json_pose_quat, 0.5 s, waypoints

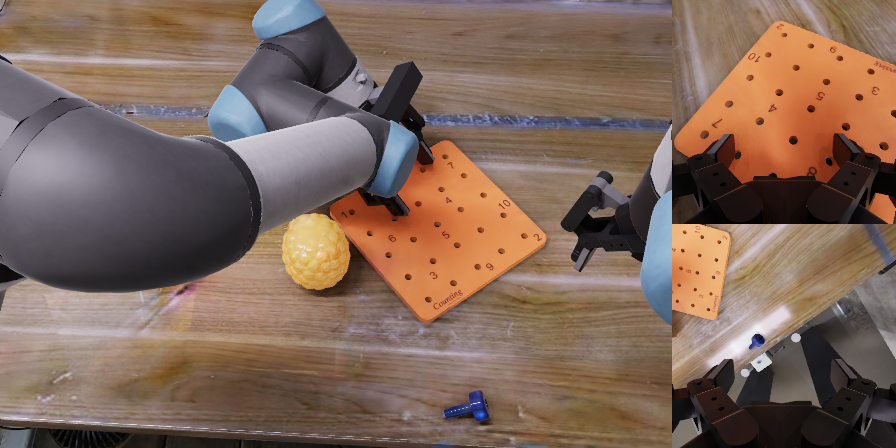R 332 -248 302, 2 1 -100, -60 -80 -1, 85. L 628 -93 34, -23 -57 -79, -93 37 0, 85. Camera 6 -17 881, 55 2 -84, 4 -100 0
{"right": {"position": [0.332, -0.248, 0.302], "rotation": [0.005, -0.949, 0.316, -0.006], "gripper": 0.085}, "left": {"position": [0.628, -0.093, 0.034], "rotation": [0.269, 0.533, -0.782, 0.182], "gripper": 0.085}}

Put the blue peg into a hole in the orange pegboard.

{"right": {"position": [0.347, -0.241, 0.244], "rotation": [0.055, -0.997, 0.053, 0.012]}, "left": {"rotation": [0.269, 0.533, -0.781, 0.181]}}
